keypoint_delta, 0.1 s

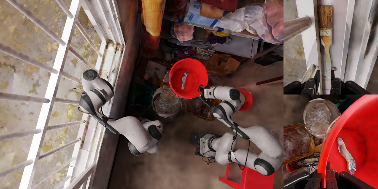R 440 1340 163, -27 94 18, -73 -33 59, 5. L -324 1139 65, -20 93 -31, 97 14 -21, 24. Camera 2176, -1 100 10, 100 1 0

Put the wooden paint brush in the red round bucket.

R500500500496498503504502497 L496517503508499496500500501
